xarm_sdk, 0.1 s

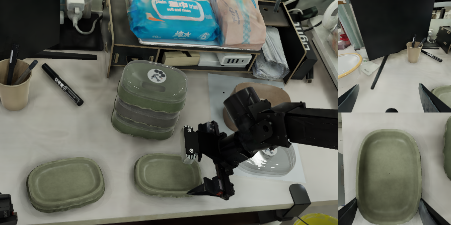R 310 -92 25, 6 53 -85, 99 -11 0, 81. L 244 328 142, 98 12 -13, 12 -99 -4, 88. Camera -105 192 772, 59 -27 -76, -17 -96 21
right.set_servo_cartesian([310.1, -91.6, 25.1, 179.7, -32.0, 83.9])
right.set_gripper_position(789)
left.set_servo_cartesian([243.7, 328.4, 142.4, -162.3, -82.4, -10.6])
left.set_gripper_position(850)

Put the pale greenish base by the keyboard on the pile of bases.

right.set_servo_cartesian([304.7, -67.2, 49.3, 179.6, -31.9, 85.9])
right.set_gripper_position(719)
left.set_servo_cartesian([243.7, 328.3, 142.6, -162.3, -82.4, -10.6])
